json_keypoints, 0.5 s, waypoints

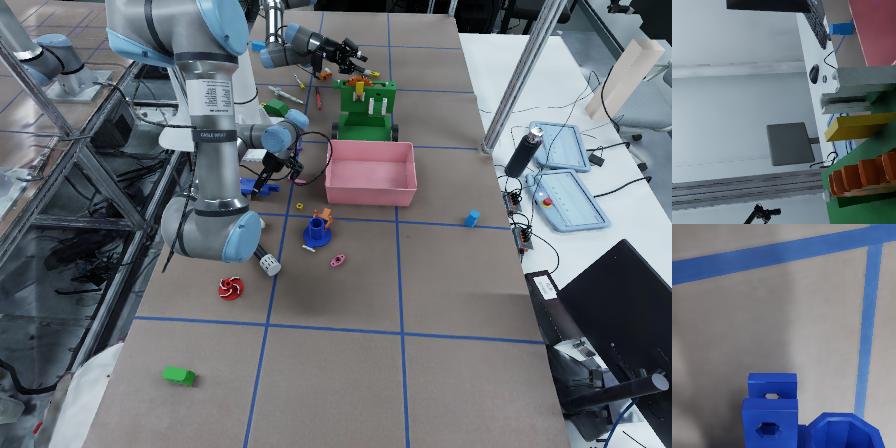R 89 -326 53, -52 -29 -81, -10 -92 39, 57. L 454 106 289, 91 -39 -15, -11 12 -99, 44. Camera 420 -1132 1012, -3 57 -82, 100 5 0
{"right": {"points": [151.8, -291.7, 149.2, 93.1, -290.8, 37.7, 85.7, -361.2, 67.5]}, "left": {"points": [344.8, 153.4, 307.2, 450.0, 110.2, 257.3, 457.3, 102.5, 320.9]}}

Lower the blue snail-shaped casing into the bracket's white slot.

{"right": {"points": [151.5, -291.8, 185.3, 91.0, -309.2, 81.6, 87.5, -342.5, 95.5]}, "left": {"points": [344.7, 153.8, 307.2, 449.9, 110.6, 256.8, 457.3, 102.8, 321.3]}}
